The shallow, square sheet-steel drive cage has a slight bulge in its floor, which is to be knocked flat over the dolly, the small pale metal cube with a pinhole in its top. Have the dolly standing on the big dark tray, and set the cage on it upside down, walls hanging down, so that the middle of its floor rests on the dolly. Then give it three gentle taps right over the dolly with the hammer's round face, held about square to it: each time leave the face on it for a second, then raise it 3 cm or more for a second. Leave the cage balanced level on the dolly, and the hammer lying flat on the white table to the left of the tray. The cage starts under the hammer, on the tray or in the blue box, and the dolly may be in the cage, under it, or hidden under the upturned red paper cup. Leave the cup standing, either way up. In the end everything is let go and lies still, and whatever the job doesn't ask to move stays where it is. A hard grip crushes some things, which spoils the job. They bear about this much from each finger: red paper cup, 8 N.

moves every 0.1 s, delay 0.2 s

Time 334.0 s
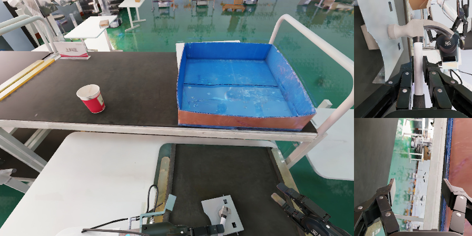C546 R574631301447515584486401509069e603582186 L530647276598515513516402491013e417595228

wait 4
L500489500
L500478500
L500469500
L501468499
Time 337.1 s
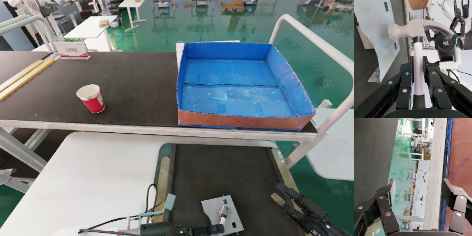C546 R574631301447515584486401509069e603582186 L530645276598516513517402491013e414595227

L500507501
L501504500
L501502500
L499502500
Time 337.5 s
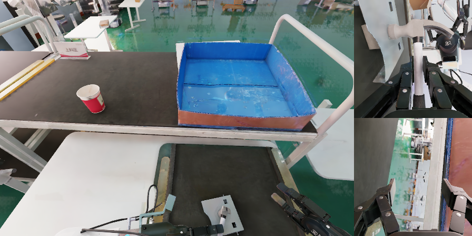C546 R574631301447515584486401509069e603582186 L530647276598515513516402491013e416595228

L499502500
L499502500
L499502500
L499502499
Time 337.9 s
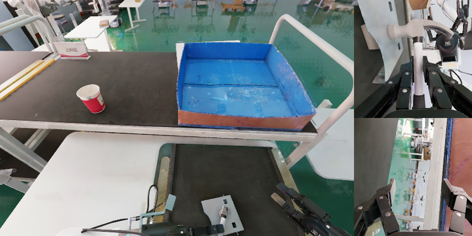C546 R574631301447515584486401509069e603582186 L530647276598515513516402491013e417595229

L500502499
L499502499e500498504
L499502499
L498502500
L499501501
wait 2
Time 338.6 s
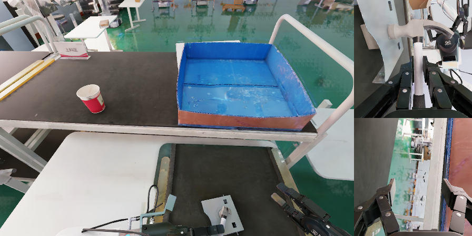C546 R574631301447515584486401509069e603582186 L530647276598515512516402491013e417595229

hold
L499490500
L499478500
L500470499
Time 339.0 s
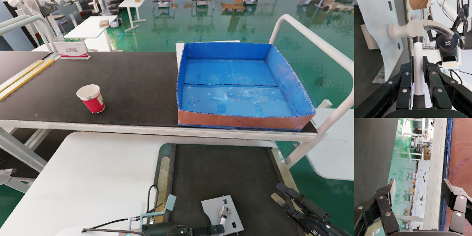C546 R574631301447515584486401509069e603582186 L530646276598515513517402491013e415594229

L502469498
L501481498
L501492498
L502497498
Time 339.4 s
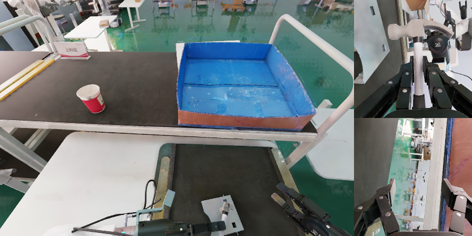C546 R574631301447515584486401509069e603582186 L530636276598516513517402491013e406591226

L503496498
L503495498
L502496498
L502497499
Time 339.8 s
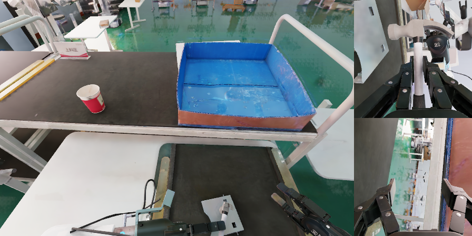C546 R574631301447515584486401509069e603582186 L530637276598516513517402491013e406591226

hold
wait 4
L500509500
L500516500
L500513500
